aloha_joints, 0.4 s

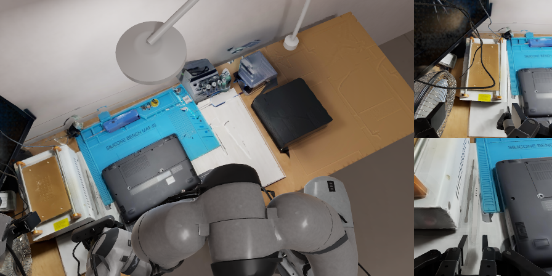R joints 64 33 4 -115 -69 138 128, 324 235 35, 62 -4 -78, -6 -100 0, 23. L joints 5 -63 6 -162 0 125 8, 344 357 369, 45 -2 -89, -1 -100 2, 88. Camera 63 -7 1201, 30 -15 -94, -45 -89 0
[0.087, -1.107, 0.104, -2.836, 0.007, 2.185, 0.148, 1.00, 1.117, 0.572, 0.077, -2.007, -1.206, 2.417, 2.240, 0.26]

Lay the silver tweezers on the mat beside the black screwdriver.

[0.087, -1.107, 0.104, -2.836, 0.007, 2.185, 0.148, 1.00, 1.127, 0.585, 0.071, -1.985, -1.218, 2.393, 2.243, 0.25]
